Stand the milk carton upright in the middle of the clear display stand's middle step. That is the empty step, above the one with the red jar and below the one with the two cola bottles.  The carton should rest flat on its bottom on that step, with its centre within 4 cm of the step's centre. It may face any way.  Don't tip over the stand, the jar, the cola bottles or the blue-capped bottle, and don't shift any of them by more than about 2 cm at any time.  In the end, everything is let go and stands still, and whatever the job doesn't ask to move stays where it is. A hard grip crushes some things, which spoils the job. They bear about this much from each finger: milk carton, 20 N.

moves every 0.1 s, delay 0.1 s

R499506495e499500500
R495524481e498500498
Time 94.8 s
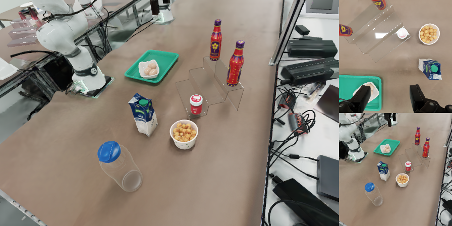C549 R487549402500600504461504408065e380494448

R487550461499501500500e495499497
R475578440e491499495
R459601427497500499500e488498495
R463578446e489498497
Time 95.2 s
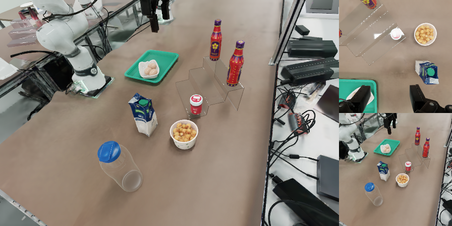C549 R483567388500600504459503409065e380494446

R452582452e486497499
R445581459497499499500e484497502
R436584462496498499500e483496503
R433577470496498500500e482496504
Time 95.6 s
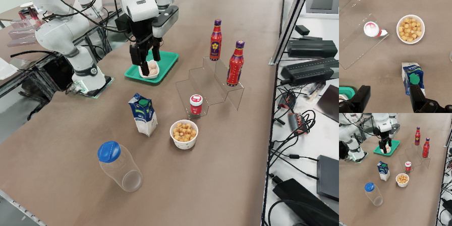C549 R469593373499600503458503409065e378494444

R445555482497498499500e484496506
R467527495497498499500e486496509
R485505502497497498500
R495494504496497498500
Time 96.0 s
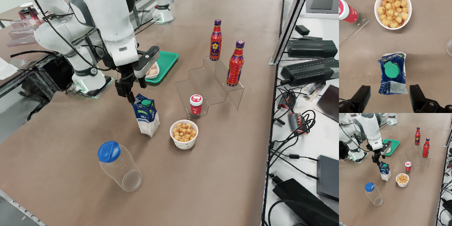C549 R456609368498600503457502410065e377494443

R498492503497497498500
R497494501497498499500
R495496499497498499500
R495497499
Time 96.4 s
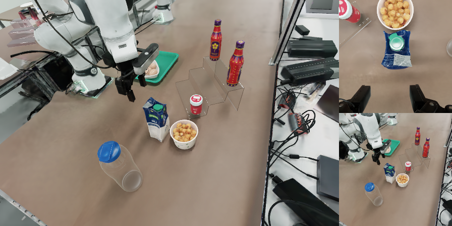C549 R457607369500600501459501409065e375494444

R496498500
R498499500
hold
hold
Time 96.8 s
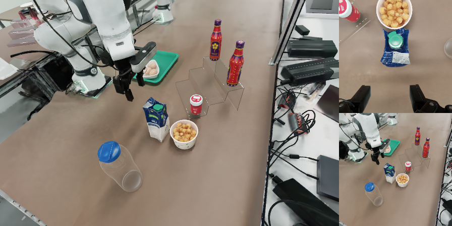C549 R455607369500600500460500408065e374493445

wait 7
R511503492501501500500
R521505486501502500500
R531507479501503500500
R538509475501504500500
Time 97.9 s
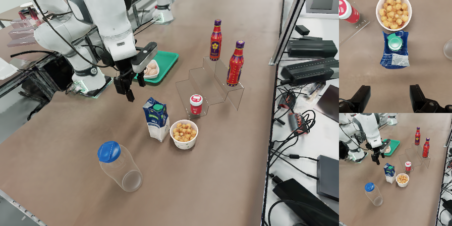C549 R458607367501600499460500408065e376494443

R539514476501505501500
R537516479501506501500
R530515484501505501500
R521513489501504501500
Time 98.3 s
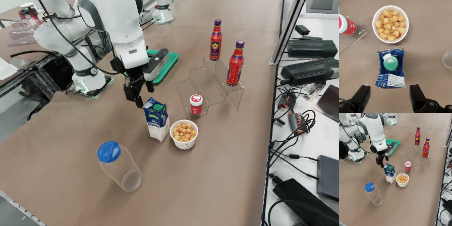C549 R467611361500600500458500409065e383497437

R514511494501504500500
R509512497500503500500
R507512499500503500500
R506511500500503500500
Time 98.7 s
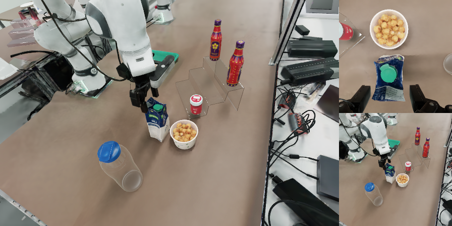C549 R469615359500600500458500409065e387499434

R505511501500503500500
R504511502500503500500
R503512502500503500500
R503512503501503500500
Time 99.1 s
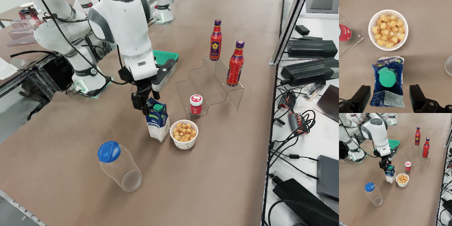C549 R469617358500600500458500409065e388500433

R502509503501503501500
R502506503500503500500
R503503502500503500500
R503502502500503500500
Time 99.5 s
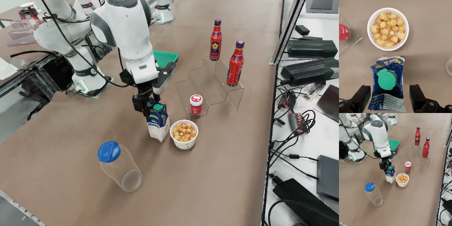C549 R469619358500600500458500409065e388500432

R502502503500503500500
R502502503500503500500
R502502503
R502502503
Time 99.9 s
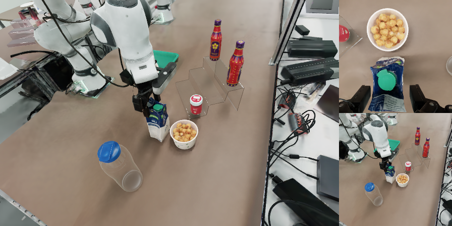C549 R470619359500600500456500410065e389500432

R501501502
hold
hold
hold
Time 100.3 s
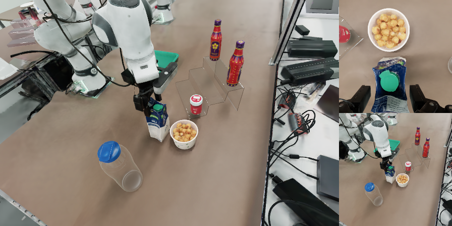C549 R470620359500600500455500411065e389500432

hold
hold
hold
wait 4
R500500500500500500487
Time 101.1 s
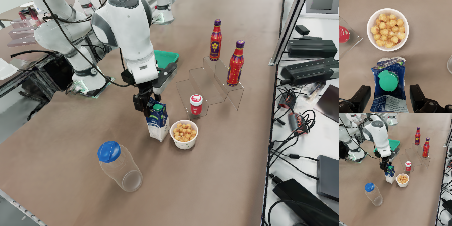C549 R470620359500600500455500411065e389500432

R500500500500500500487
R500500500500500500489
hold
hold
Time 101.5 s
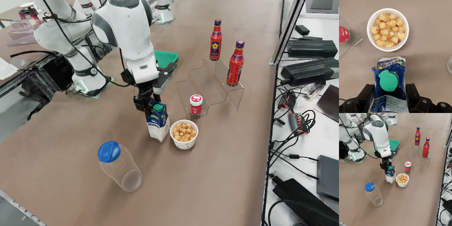C549 R470620359500600500455500411052e389500432

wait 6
R500495500
R500490500
R500476500
R500463500
R499451501
R497445502
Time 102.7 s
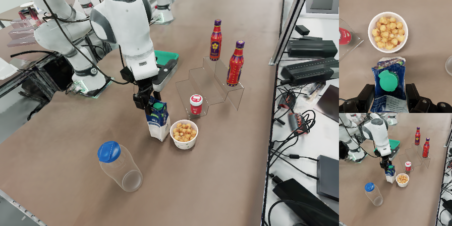C549 R471614358501600499455499411052e387499434

R496444503
R496445503
R496447503
R496449503502500502500
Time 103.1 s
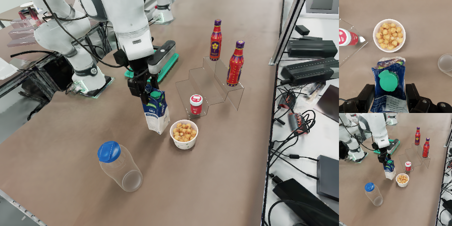C549 R471599358502600498455499411052e384497437

R496463503502500502500
R497477503502500502500
R497488503502500502500
R497494503503500502500
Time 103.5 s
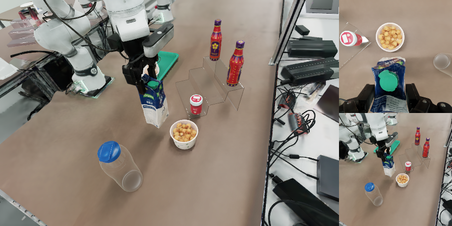C549 R471591358502600498455499411052e382496438

R496495503503500502500
R497495503502500502500
R499495502
R500497501
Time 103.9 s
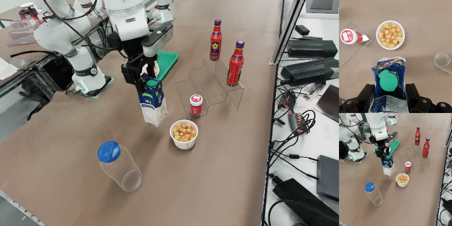C549 R470590359500600499455500411052e382496439

hold
hold
hold
R501502500
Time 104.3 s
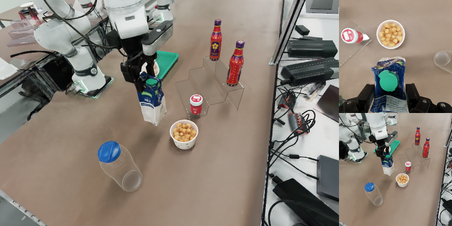C549 R470589359500600500455500411052e382496438

hold
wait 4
R508499506500497500500
R514499513500495500500
R524498522501491500500
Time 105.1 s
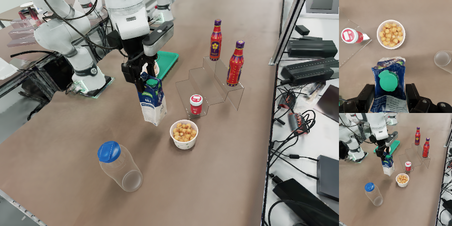C549 R471590360500600500456500410052e383496438

R530498528501488501500
R532498531501486501500
R533498532500485501500
R532498530500485501500
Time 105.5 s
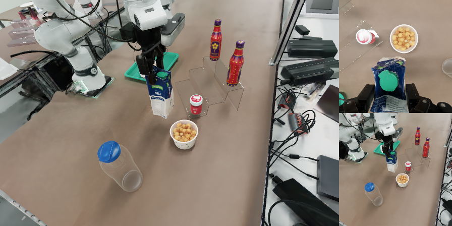C549 R481589370500600500467500406052e385497439

R531498529500485501500
R531498528500485502500
R531498527500485502500
R531498527499485502500
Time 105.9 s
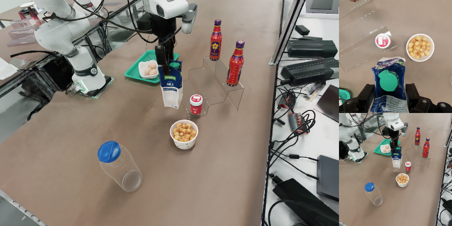C549 R491588381500600501480501402052e389498439

R531498526499485502500
R531498525498484502500
R531498524498484502500
R531498524498484502500
